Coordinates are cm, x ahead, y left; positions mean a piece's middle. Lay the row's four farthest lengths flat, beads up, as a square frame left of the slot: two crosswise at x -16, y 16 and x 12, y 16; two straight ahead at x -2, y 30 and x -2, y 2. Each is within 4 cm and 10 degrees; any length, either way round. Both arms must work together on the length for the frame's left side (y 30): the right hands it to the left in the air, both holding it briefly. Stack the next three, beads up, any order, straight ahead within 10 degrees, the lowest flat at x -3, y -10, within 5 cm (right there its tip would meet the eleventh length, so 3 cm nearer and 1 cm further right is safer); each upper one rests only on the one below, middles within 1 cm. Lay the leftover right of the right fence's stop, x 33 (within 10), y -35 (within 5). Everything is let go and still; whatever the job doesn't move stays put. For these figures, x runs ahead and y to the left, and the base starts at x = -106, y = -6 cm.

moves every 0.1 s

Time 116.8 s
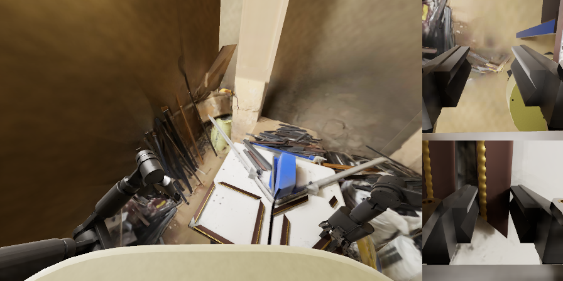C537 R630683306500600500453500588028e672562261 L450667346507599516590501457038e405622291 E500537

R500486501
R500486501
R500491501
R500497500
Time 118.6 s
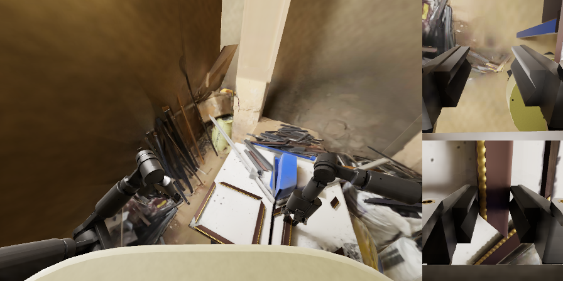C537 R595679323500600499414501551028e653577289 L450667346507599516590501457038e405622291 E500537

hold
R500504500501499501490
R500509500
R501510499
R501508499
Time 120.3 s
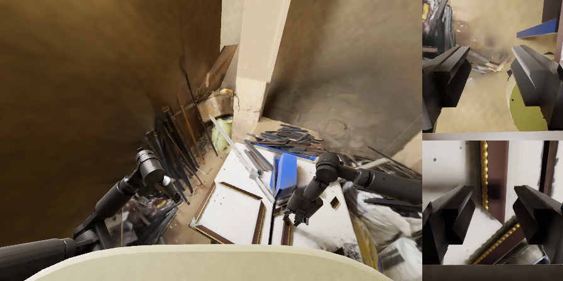C537 R595678323500600500413500550036e654576289 L450667346507599516590501457038e405622291 E500537

hold
hold
hold
R507500499500502499500e504496497
R526500495500507498500e513487489
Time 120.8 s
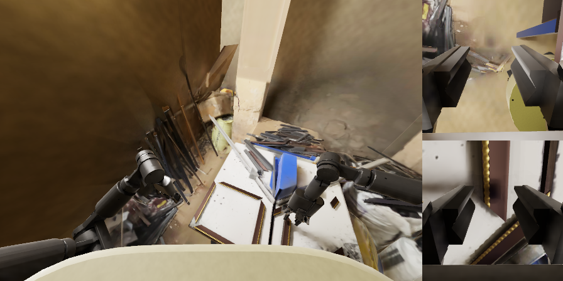C537 R597677323500600500415500552036e656574287 L450667346507599516591501457038e405622291 E500537

R548501489501513497500e524475476
R565501480501519497500e532467464
R570500471500523498500e533465454
R566500463500526499500e530467447
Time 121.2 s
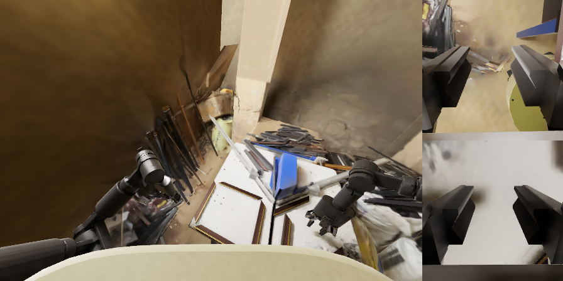C537 R623678313504600500434503575036e668562271 L450667346507599516590501457038e405622291 E500537

R555501458501527501500e525472444
R541502458501525503500e519479446
R525503467500520503500e512488457
R512502479500513502500e506494473
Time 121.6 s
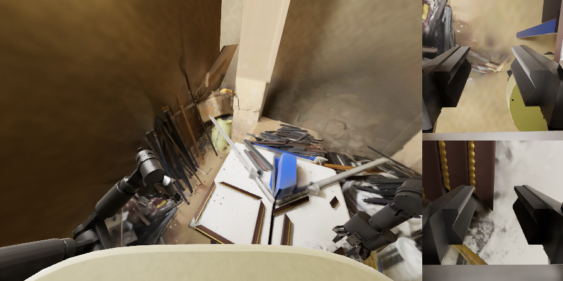C537 R639679297501600499462501593036e675554252 L451667346507599516590501457038e405622291 E500537

R504501492500504501500e502497489
R501501498
hold
hold
hold
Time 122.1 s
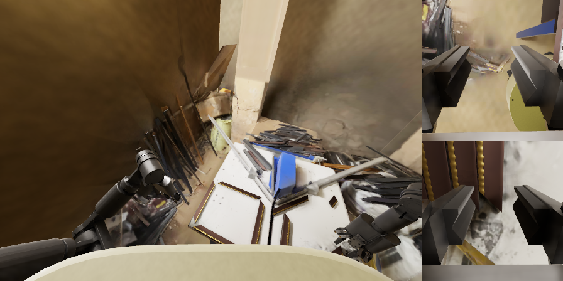C537 R639679296500600500464500593036e675554250 L450667346507599516590501457038e405622291 E500537

R504503503500500500482
R509506506501500500482
R510508506501500500487
R510508506
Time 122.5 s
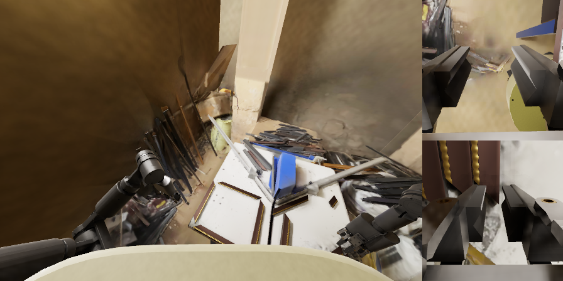C537 R642681298500600501464499593015e675554250 L450667346507599516590501457038e405622291 E500537

R510507506
R509507506
R507506505
R503506502
